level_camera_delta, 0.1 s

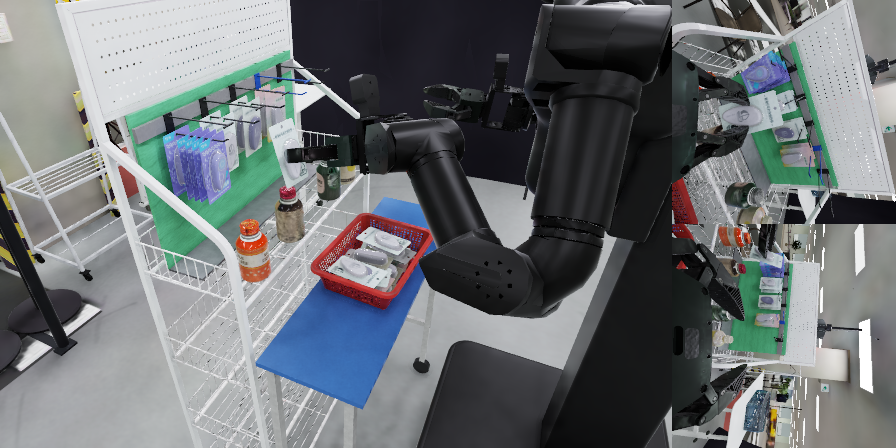R 205 340 1123, -96 -7 28, 29 -9 95, 89. L -86 378 854, -78 31 55, 62 26 74, 38. Camera 618, 0 54 84, 100 0 0

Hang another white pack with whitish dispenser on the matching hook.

L482501514505490508485
